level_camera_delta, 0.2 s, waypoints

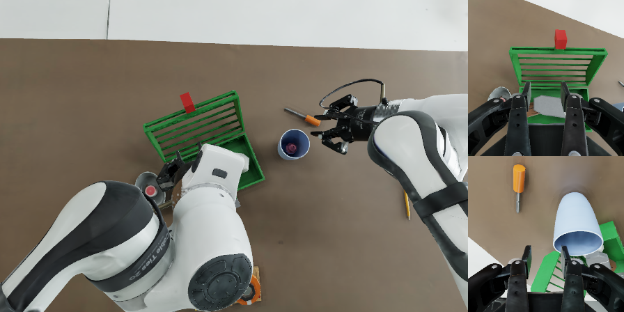R 226 728 192, -54 82 18, -23 6 -97, 39. L -75 608 102, -20 82 54, 92 -2 38, 41. Camera 875, 2 99 15, 100 -2 0

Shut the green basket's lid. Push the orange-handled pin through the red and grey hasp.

R535513504502508510499 L503507541489501498501
